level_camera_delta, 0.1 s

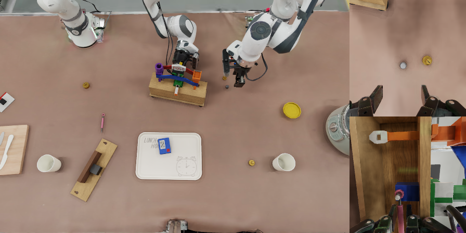R -30 973 516, -27 7 -96, 0 -100 -7, 16. L 284 965 531, -1 100 0, -1 0 100, 60. Camera 1050, -2 94 33, 100 2 0

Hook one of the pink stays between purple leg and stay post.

R505503507501498499507 L500500500500500500499
